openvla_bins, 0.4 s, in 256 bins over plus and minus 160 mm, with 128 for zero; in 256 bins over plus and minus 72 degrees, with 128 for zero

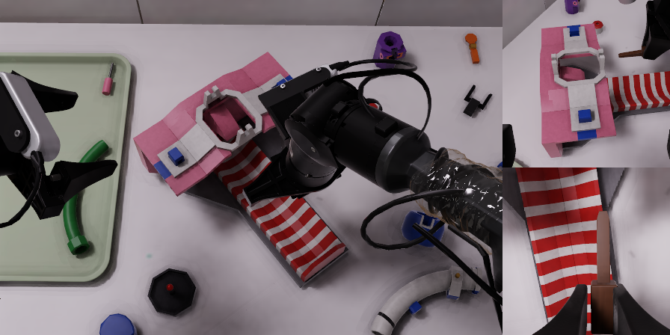R 63 15 813, -4 27 96, 88 -45 16, 13. L -171 -35 669, 71 -15 68, 52 77 -37, 87. Camera 864, -1 -43 -90

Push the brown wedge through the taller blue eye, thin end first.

60 131 114 140 113 126 0 128 128 128 128 128 128 221
